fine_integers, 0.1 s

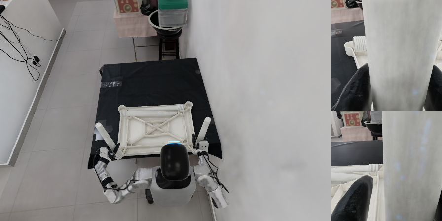R 244 -176 203, 100 -1 -2, -1 -100 0, 49. L 242 336 161, 92 -40 -5, -40 -92 2, 38. Camera -186 40 1159, 55 -2 -84, -5 -100 -1
24425,-17613,20316,22447,-75,21922,4910,24204,33644,16051,20471,-4009,19356,3751

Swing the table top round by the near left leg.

24427,-17925,20906,22244,-14,22156,812,24195,33618,16050,20452,-4030,19343,0
